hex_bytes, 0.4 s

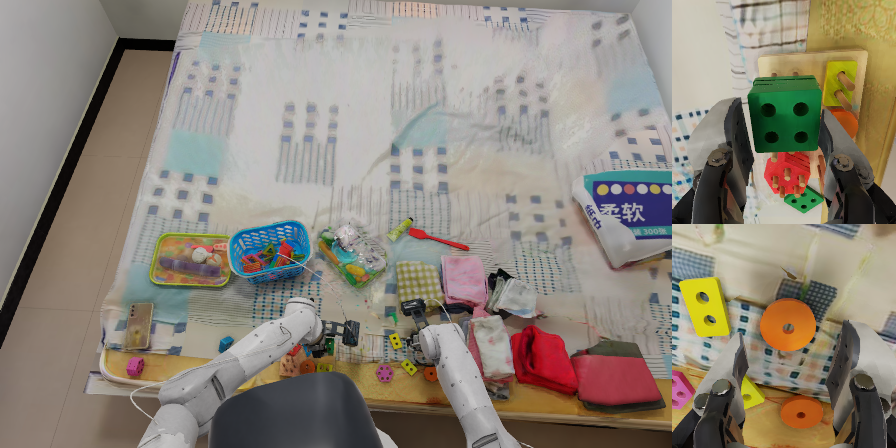R 260 1390 347, -6 96 27, 97 0 23, 58. L -24 1338 315, 27 96 -2, -10 0 -99, 48. Camera 1428, 0 88 47, 100 0 0

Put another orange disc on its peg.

7A37FD91480080080096D7F280C85D7FA80E7F1ABE
